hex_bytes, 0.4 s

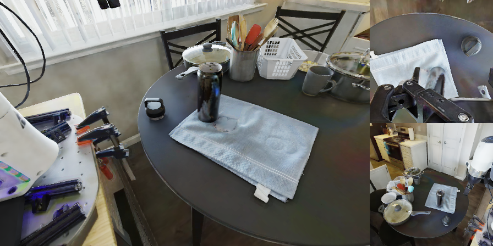R -165 78 449, 14 99 -9, -54 16 83, 88. Camera 482, -4 69 73, 100 5 0

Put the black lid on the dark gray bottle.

780910A267C3824953000
